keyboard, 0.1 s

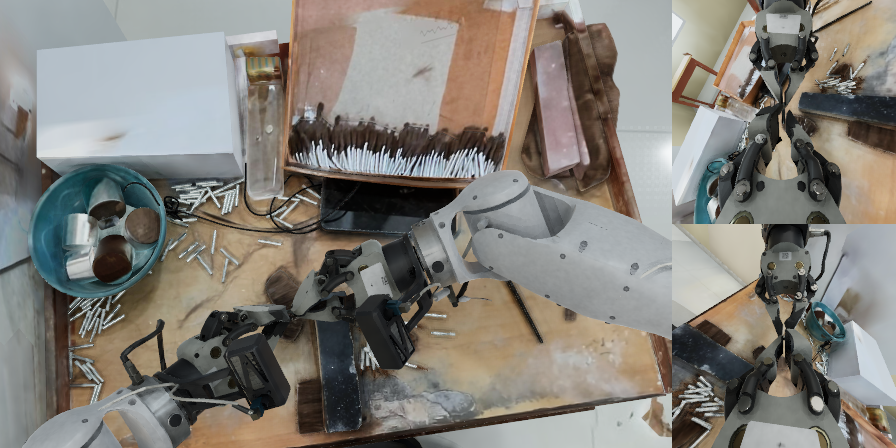R -42 727 84, -91 21 -35, -41 -50 76, 2. L -65 732 75, 67 41 62, 41 50 -76, 4. Camera 837, 0 97 24, 100 0 0

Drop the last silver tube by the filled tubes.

R> d11 r1 w1 e1 l1 x2 L> a1 r1 z12
